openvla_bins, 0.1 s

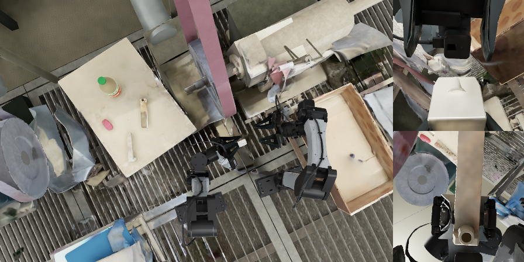R 240 7 1293, -91 12 40, 35 75 57, 72. L 160 40 1315, 89 -44 4, 36 78 51, 27. Camera 1487, 0 -7 -100

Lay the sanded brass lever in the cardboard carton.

128 128 128 128 128 128 188 128 128 128 128 128 128 0
